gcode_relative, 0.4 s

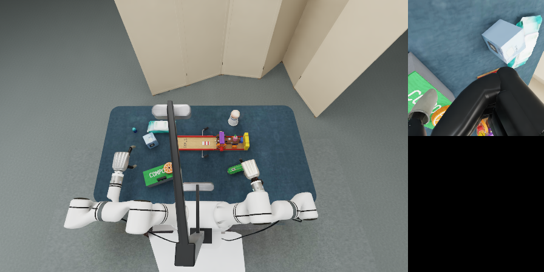R 279 -260 103, 28 36 -89, 89 26 38, 65, tips -21 85 131, -32 144 146, -32 80 87, -42 81 67, -56 83 55. L 330 403 194, 45 -38 -81, 87 -2 49, 103, tips -1 69 141, 8 164 142, 18 80 84, 35 78 77, 50 82 63. Camera -43 -29 1260, 43 1 -90, -2 -100 -2

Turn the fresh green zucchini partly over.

T1 G91 G1 X1.0 Y-0.6 Z-9.9 A0.0 B0.0 C0.0 S62.2
